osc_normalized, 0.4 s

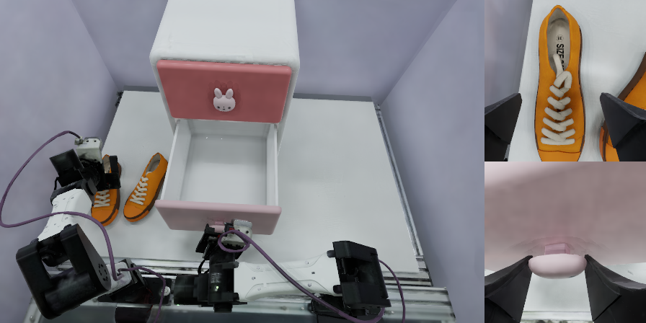R 138 69 179, 97 7 -24, -1 -95 -31, 57. L 312 464 100, 72 20 -67, 18 -98 -11, 89. Camera -89 15 894, 52 0 -85, 4 -100 2

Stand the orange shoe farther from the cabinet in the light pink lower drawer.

[0.000, 0.000, 0.000, 0.000, 0.000, 0.000, 0.57, -0.001, 0.004, -0.018, 0.000, 0.000, 0.000, -0.99]
